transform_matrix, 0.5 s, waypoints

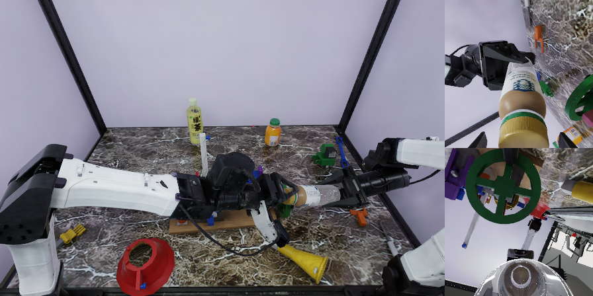R 209 -267 158, -2 94 -35, -92 -15 -35, 52. L 177 -153 203, 30 -88 -36, 20 43 -88, 64. Camera -171 -6 653, 76 1 -65, 0 -100 -1
right matrix: 0.386 -0.922 -0.023 0.209 -0.313 -0.154 0.937 -0.267 -0.868 -0.354 -0.348 0.158; gripper: 0.052
left matrix: -0.931 0.203 0.302 0.177 -0.193 0.429 -0.883 -0.153 -0.309 -0.880 -0.361 0.203; gripper: 0.064

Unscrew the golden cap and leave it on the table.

right matrix: 0.387 -0.922 -0.023 0.209 -0.313 -0.155 0.937 -0.267 -0.868 -0.355 -0.348 0.158; gripper: 0.041
left matrix: -0.936 0.212 0.280 0.169 -0.170 0.425 -0.889 -0.151 -0.308 -0.880 -0.362 0.202
